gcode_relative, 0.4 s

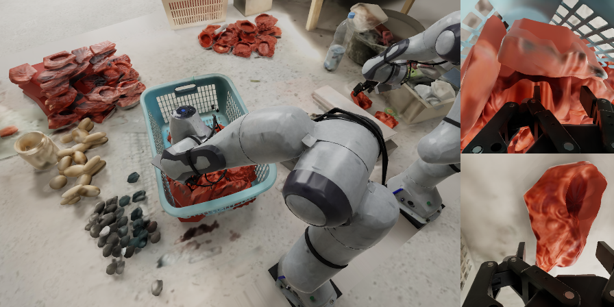R 509 -596 42, 20 -6 -98, 26 97 -1, 88. L 467 495 177, -2 13 -99, 91 40 3, 52. Camera -19 605 1035, 48 -30 -82, -53 -85 0

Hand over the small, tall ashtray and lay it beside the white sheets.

T1 G91 G1 X-2.9 Y6.4 Z83.0 A0.0 B0.0 C0.0 S88.4
T2 G91 G1 X0.0 Y0.0 Z0.0 A0.0 B0.0 C0.0 S13.0
